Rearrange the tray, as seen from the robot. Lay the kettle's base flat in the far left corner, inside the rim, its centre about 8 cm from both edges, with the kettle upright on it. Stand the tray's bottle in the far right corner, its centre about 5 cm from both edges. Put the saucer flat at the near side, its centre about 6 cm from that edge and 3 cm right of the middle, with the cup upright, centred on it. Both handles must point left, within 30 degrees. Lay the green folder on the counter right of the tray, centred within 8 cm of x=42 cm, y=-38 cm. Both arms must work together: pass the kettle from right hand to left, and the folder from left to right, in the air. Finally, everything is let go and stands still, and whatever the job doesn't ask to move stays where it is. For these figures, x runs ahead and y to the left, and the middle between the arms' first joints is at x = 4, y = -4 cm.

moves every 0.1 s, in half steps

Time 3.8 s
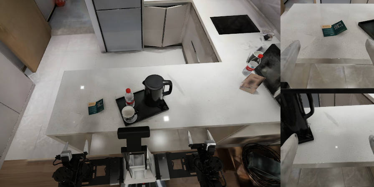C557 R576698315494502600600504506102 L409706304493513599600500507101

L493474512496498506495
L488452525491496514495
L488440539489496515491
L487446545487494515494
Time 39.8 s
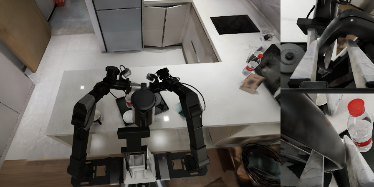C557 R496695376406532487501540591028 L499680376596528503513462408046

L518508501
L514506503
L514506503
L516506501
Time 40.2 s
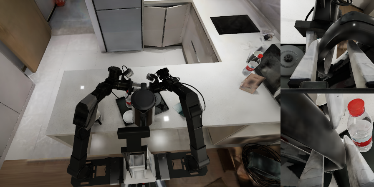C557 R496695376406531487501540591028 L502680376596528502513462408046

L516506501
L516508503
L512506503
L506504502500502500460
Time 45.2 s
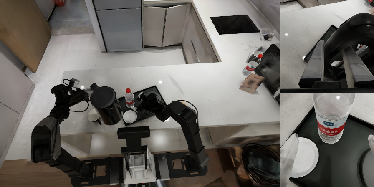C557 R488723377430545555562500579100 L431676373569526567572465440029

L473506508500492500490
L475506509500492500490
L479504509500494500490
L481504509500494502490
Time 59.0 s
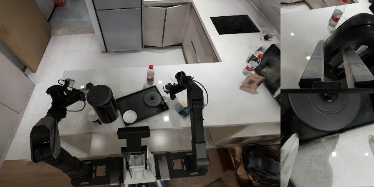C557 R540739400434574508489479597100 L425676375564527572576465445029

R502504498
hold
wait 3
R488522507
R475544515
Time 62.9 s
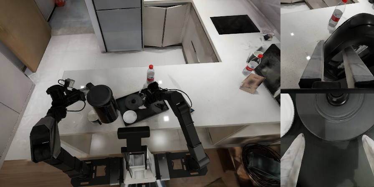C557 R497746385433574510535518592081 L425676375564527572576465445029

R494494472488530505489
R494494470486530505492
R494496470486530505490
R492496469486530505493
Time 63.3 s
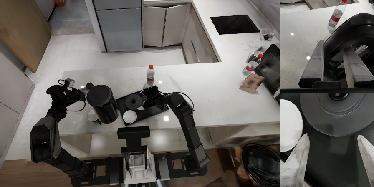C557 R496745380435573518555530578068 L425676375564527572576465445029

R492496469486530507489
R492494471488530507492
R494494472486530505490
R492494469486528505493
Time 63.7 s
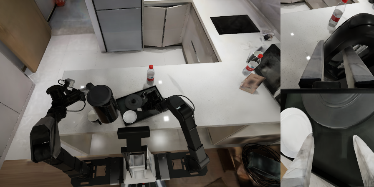C557 R496745375437573526570540559055 L425676375564527572576465445029

R492494471488528505490
R492494471486530505492
R492494471486530507489
R492494471488530507492
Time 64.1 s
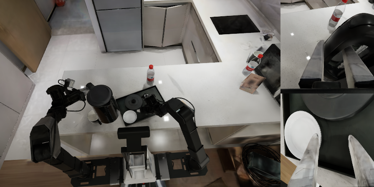C557 R495745370441574532580548536041 L425676375564527572576465445029

R494494472488528505489
R494494474490522505492
R493494480492516504500
R493496482492516504492
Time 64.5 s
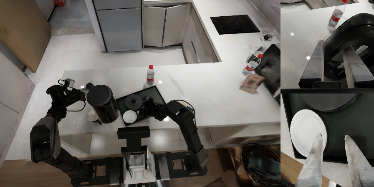C557 R494744366445575536583553518030 L425676375564527572576465445029

R493496484492516504492
R495496482494514504500
R495496484494514504500
R495496490496508502500
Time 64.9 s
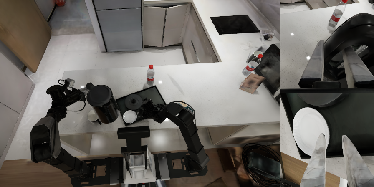C557 R494744363447576538584555506025 L425676375564527572576465445029

R494496496
R498496498
R498498498
R498496498
R496498498
hold
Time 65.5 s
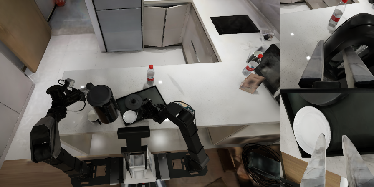C557 R494744363448576538583555505025 L425676375564527572576465445029

hold
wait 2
R486512499
R474522498
R470526498
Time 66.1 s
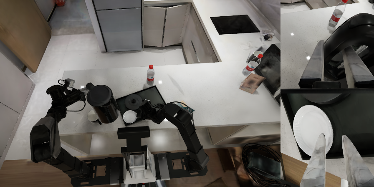C557 R491746362448577538584554505025 L425676375564527572576465445029

R476522499
R482518501
R486516501
R488514501
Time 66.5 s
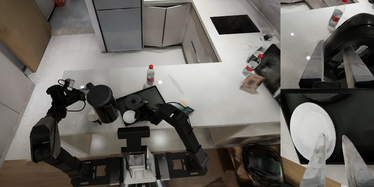C557 R488750362448577538584554505025 L425676375564527572576465445029

R490512501
R490512501
R492510502
R500512500500498500483
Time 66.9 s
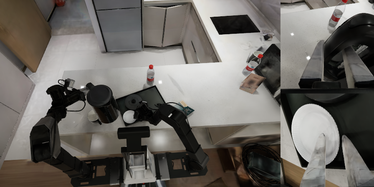C557 R486751362447576539583555506020 L425676375564527572576465445029

R506514498500498500483
R506510500500500500485
R502504500500500500494
hold
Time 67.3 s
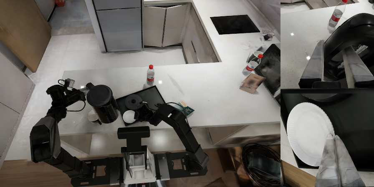C557 R487752362447576539583555506003 L425676375564527572576465445029

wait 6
R500474500
R500446500
R514434507
R523430519504500504498
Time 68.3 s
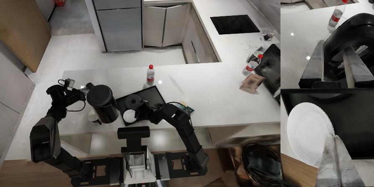C557 R489745362448577537584553506003 L425676375564527572576465445029

R546456529
R558478531
R566490530
R564492528
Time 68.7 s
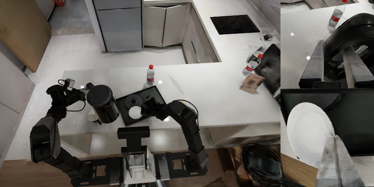C557 R500743366448577537584553506003 L425676375564527572576465445029

R562488532
R562488534
R562488532
R564488532
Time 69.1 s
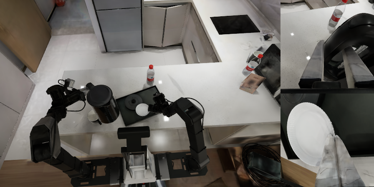C557 R513742372448577537584554506003 L425676375564527572576465445029

R562492530
R560498528
R537498516
R519514509
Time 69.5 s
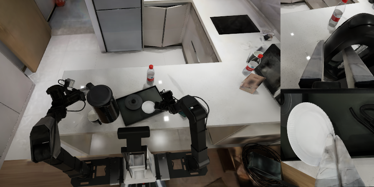C557 R522743376448576538584554505003 L425676375564527572576465445029

R508524504
R510530505
R508516504
R502508504
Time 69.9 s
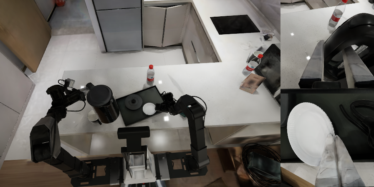C557 R524749376448577537584554505003 L425676375564527572576465445029

R498506506
R498510504
R498510502
R500510502
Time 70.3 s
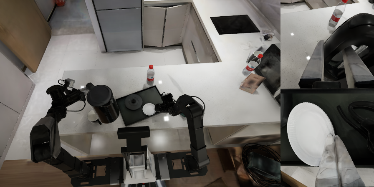C557 R524752376448577538584554505003 L425676375564527572576465445029

R498508504
R500506504
R500504500
R502504498
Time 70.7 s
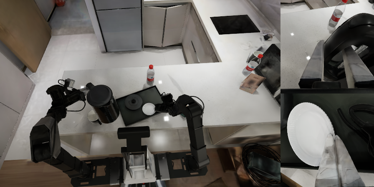C557 R523752377447576539583555506003 L425676375564527572576465445029

R502504498
hold
R502504498
R502504498
R502502498
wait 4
R496500498500500500518
R492496498500500500518
R505474490500500498515
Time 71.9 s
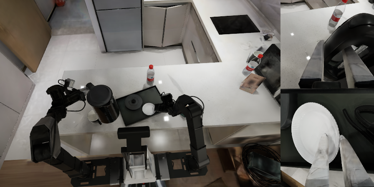C557 R522751377446575538583556507019 L425676375564527572576465445029

R521458485
R504452506506492496500
R480454537516480495500
R461472556518474493492
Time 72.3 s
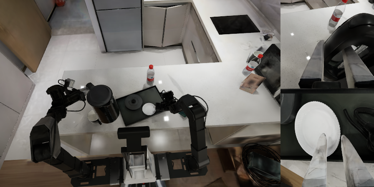C557 R523746378448577536585550516021 L425676375564527572576465445029

R452486561518472493492
R448492561518470493491
R448492561518470493495
R446490561518470493500
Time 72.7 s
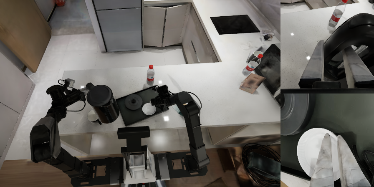C557 R515746389446577533583541539011 L425676375564527572576465445029

R446490561518470493500
R446490561518470493495
R446490561518472493495
R449502547516478495494
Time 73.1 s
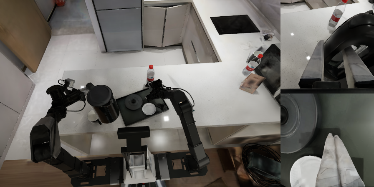C557 R506747400445578530575531558001 L425676375564527572576465445029

R452514531512484497500
R457518508508490498500
R460518494
R459502490
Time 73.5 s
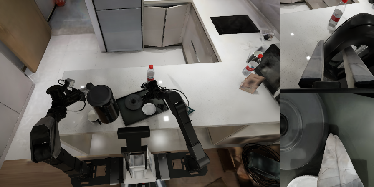C557 R500752401444578530572527564000 L425676375564527572576465445029

R459492488
R461492486
R463492486
R469492488
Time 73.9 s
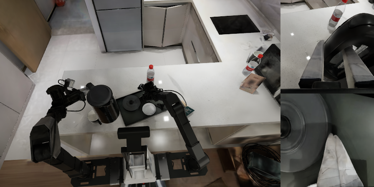C557 R494752399444578530572527564000 L425676375564527572576465445029

R476492493
R480492495
R478490495
R476492493
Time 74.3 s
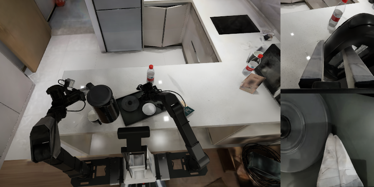C557 R492752398445578530572527563000 L425676375564527572576465445029

R474492492
R474492492
R480492495
R486492497
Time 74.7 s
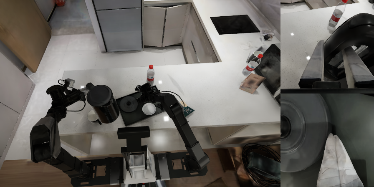C557 R490752396445578530572527564000 L425676375564527572576465445029

R490492499
R490492501
R490490501
R490492499
R492494500
R494494500
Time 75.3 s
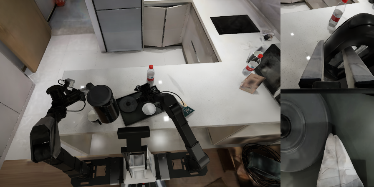C557 R489752396444577530572527564000 L425676375564527572576465445029

R498494502
R498494502
R500496502
hold
R516476507 L512512503500484500490
R529454514 L522524507500468500490
R543442527506504502514 L534528504502468500490
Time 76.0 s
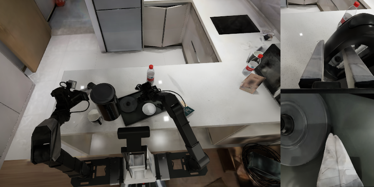C557 R491747397444577530572527564002 L425680377551528581584465459029

R548444539510508503509 L538526500502470498490
R550458541516510501519 L534520504504466500490
R552468543520512501513 L534516504504466500490
R548478539518512501519 L536512504506468500490
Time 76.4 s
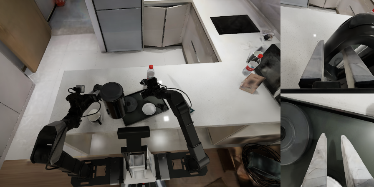C557 R499738405445571543575521562025 L431687377528530591592465483029

R544480537516510501513 L536512508506468500490
R538482534516510501518 L533512510506466498490
R540480534516510501512 L533510510508466498490
R540482534516510499517 L535508512510466499490
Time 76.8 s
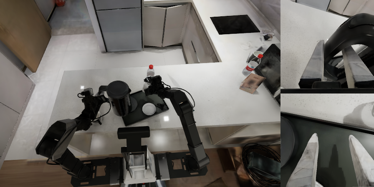C557 R506734412447565554579515560047 L435694379503531595594467508029

R540480534518510499512 L533506514510466499490
R538480534518510501517 L535510514508466498490
R540482534516510501512 L535510514510464497490
R542482535516510501518 L527518514510474497490
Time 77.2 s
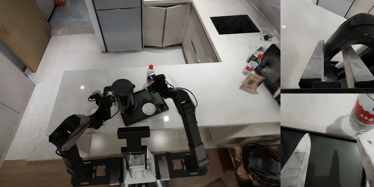C557 R512730419450557565582509556069 L441700380480530593590468529029

R540482532516510501513 L521528511508484496490
R529488520510508499506 L510512507508488496490
R525490520508506498512 L502504504508492496490
R525488521510506501512 L498498504510496495490
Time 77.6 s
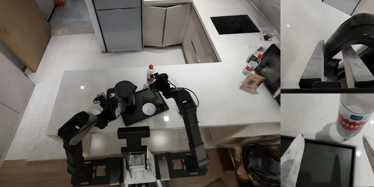C557 R516727423452551571585505553086 L443707381476531592589469534029

R529488524510506501506 L498500504510496495490
R521496513506504498500 L498496502508496496490
R517500511504504498512 L496498502506496498490
R515500511504504498512 L496500502506496500490
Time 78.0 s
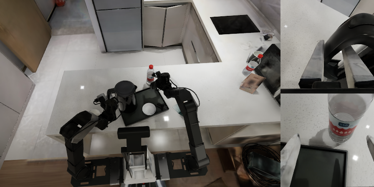C557 R519725426454547575586503551097 L443708381476529593588466533029

R517498513504504498506 L496502502
R519498513504504500500 L494506500
R519498513506506500500 L494508498
R519498513506506500500 L494512498
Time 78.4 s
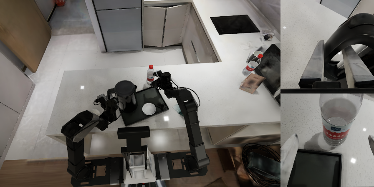C557 R521723428455544578587501550100 L443708382476527593588464533029

R514502507 L494512498
R512506505 L496510498
R508506502 L496510498
R508504502 L496510498
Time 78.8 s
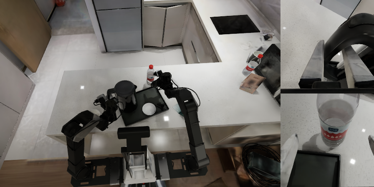C557 R522723428455543578587501549100 L443708382476526593587464533029

R508504502 L496510498
R508504502 L496510498
R506504500 L496510498
R504502500 L496508498
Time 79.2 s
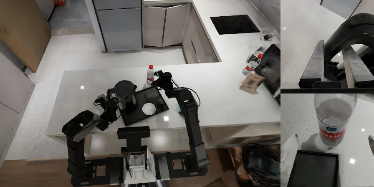C557 R523723429456544579587501548100 L443709382475526593587464533029

L496506498
L498506498
L498506498
L498506498
L498504498
L498504498
L498504498
L500504498
L500504498
hold
R489500523 L498502500
R477500549 L496500500
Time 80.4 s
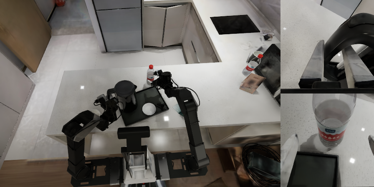C557 R522724431457544578588501548100 L443709382475525593587464533029

R471502554500500498492 L498500496498500500514
R471502548500500500492 L500498494498502500512
R467502542502498500489 L506492468498502500509
R469502542502498500493 L513484445
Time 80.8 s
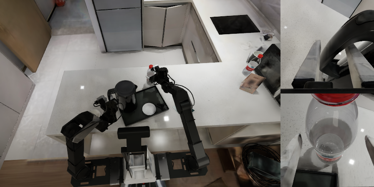C557 R518725441457545579588500548089 L443709378475527593587465534040

R479502525500500500460 L512480433498498500500
R487500509502500500460 L510482432496496500500
R492496500502498502460 L489498449488486499513
R496496500500498502460 L470514464480480499513
